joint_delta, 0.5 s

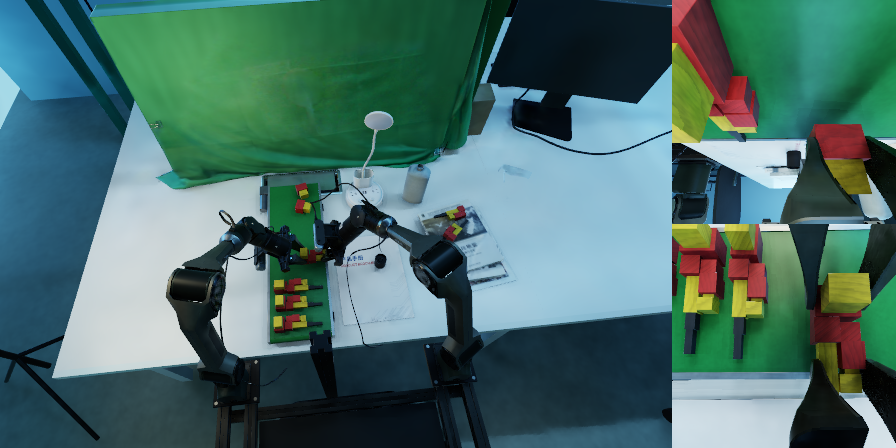R joints 33 114 -81 35 49 -79, 323 28 76, -1 52 -86, 100 1 -1, 35. L joints -16 103 -63 -45 51 -74, 320 101 74, 1 -60 -80, 100 1 0, 38. Camera -173 15 1040, 53 -3 -85, -8 -100 -2

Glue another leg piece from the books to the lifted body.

R593527445472459606465 L594443582490548595462
